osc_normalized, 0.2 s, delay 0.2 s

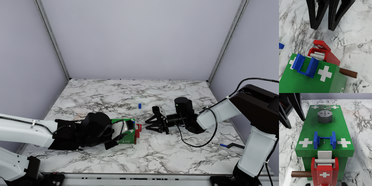R 226 -46 104, -4 96 -26, 100 4 -1, 30. L 170 63 125, 52 -63 -58, -85 -35 -40, 23. Camera -175 -1 643, 76 0 -65, 1 -100 1

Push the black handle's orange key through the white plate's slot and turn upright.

[0.082, -0.065, 0.002, -0.058, 0.157, -0.136, 0.36, 0.000, 0.000, 0.000, 0.000, 0.000, 0.000, 0.51]
